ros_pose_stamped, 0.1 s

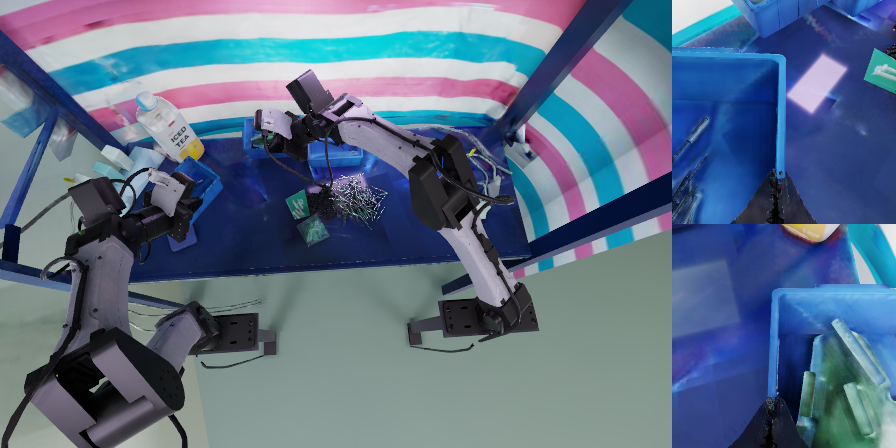R 416 158 84, 5 75 -66, 100 -5 2, 2. L 268 311 128, 60 -47 -65, -62 -78 0, 2. Camera -28 34 798, 32 -2 -95, -7 -100 0
right_pose: {position: {x: 0.4157, y: 0.1581, z: 0.0838}, orientation: {x: -0.657, y: -0.632, z: -0.304, w: 0.278}}
right_gripper: {position: 0.0018}
left_pose: {position: {x: 0.2684, y: 0.3111, z: 0.1281}, orientation: {x: 0.857, y: -0.300, z: 0.397, w: 0.136}}
left_gripper: {position: 0.0019}

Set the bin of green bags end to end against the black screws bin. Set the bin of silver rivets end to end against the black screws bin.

right_pose: {position: {x: 0.4082, y: 0.1573, z: 0.0520}, orientation: {x: -0.647, y: -0.635, z: -0.296, w: 0.302}}
right_gripper: {position: 0.0000}
left_gripper: {position: 0.0000}
